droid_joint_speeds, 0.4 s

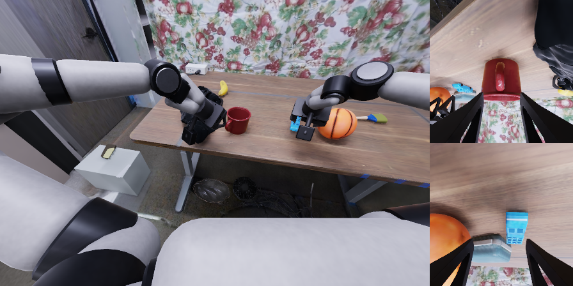R joints 41 122 71 -125 -8 -21 -73, 514 -273 66, 38 -28 -88, 47 88 -8, 59. L joints 43 136 85 -129 -48 -38 -9, 478 48 99, 45 -47 -76, 71 70 -1, 42. Torso joints 559. Base. Camera 64 61 416, 70 0 -72, 0 -100 0

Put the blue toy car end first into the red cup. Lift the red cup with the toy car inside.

[-0.09, 0.00, -0.09, -0.05, 0.00, 0.04, 0.19, 0.33, -0.06, 0.09, -0.09, -0.02, -0.01, 0.09, 0.01, 0.53, 0.000, 0.000, 0.000, 0.000]
